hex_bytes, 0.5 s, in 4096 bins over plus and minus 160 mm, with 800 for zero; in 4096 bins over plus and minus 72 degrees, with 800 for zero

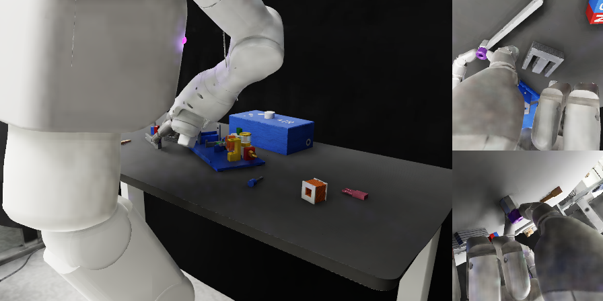R -214 319 1134, -61 76 21, -26 5 -96, 17, tips -39 -87 193, -37 -110 193, -19 -80 97, 0 -82 92, 20 -87 81. L -211 281 1238, 7 100 -4, 83 -4 56, 69, tips -52 62 200, -51 143 200, -17 78 100, 1 80 93, 21 82 84. Camera 347, 0 30 95, 100 0 0

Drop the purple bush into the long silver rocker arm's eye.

8008058027FC809802B147DF83E81E7F07D1812800800800800800800800800800800800800800800800C7A8879217B789069D7C9800800800800800800800800800
